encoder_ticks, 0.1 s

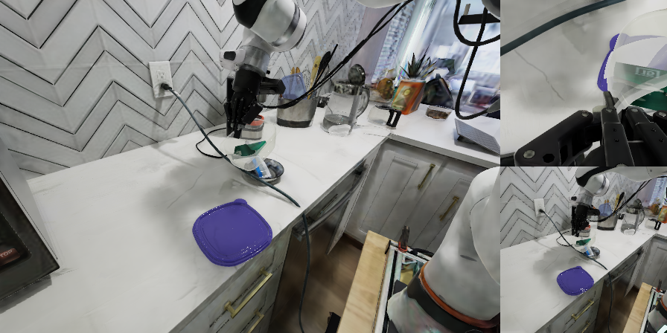R joints -1 6 -11 -104 29 96 -100, 549 7 170, -13 48 -87, -97 11 21, 6. Camera 206 432 408, 48 -70 -53, -80 -59 6
2034,2120,1922,870,2382,3138,907,6

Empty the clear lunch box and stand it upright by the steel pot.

2017,2102,1905,872,2341,3125,889,0
